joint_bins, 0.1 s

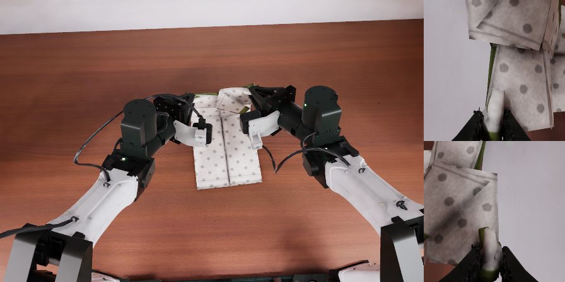R joints 14 88 45 24 -26 -89, 414 -75 197, 73 62 -30, 33 6 94, 12. L joints -18 87 43 23 16 88, 411 71 180, 77 -54 -35, -37 7 -93, 13. Camera 22 24 895, 37 0 -93, -3 -100 -1

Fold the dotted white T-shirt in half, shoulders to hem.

131 121 112 141 131 128 0 124 121 113 139 124 127 0
